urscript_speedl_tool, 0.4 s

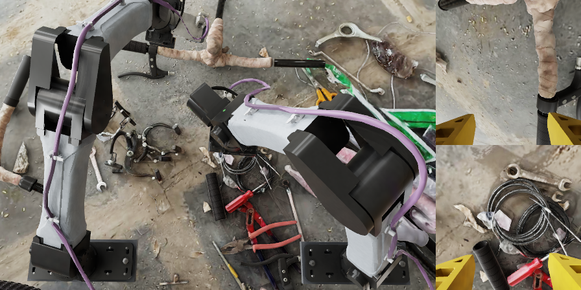R 40 778 207, 5 99 12, 99 -4 -10, 54. L -117 746 501, 6 91 41, -20 42 -89, 53. Camera 921, 0 97 25, 100 0 0

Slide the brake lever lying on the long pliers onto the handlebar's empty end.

speedl(in_tool([-0.256, 0.047, -0.021, -0.34, -0.52, -0.36]), a=5) # right
rq_move(107) # right
speedl(in_tool([0.057, 0.001, 0.059, -0.04, -0.09, 0.01]), a=5) # left
rq_move(108) # left
